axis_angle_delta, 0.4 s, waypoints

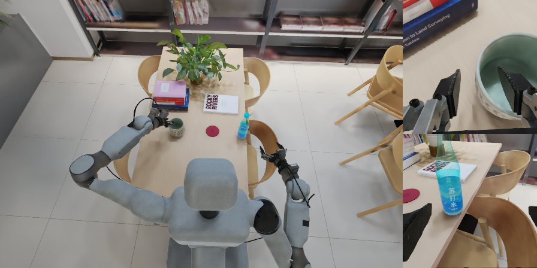R 419 -325 166, 92 28 -27, 28 -96 -2, 100. L 612 258 90, 57 -31 -76, -50 -86 -3, 41. Camera -186 9 1271, 51 3 -86, 4 -100 -2

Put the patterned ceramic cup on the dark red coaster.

left position: 1.0 -0.5 -2.0; rotation: 0.22 0.50 0.84 0.5; gripper: 0.0
